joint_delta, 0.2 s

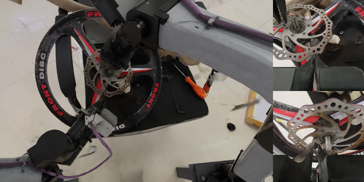R joints 44 113 103 -50 2 73, 335 49 649, 39 33 -86, -39 -78 -48, 8. L joints -57 94 9 82 -21 29, 250 66 584, 81 -59 -5, -53 -68 -51, 2. Camera 57 3 1044, 42 -8 -90, -9 -99 5

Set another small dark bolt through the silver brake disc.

R503514524479507500492 L500500500500500500501
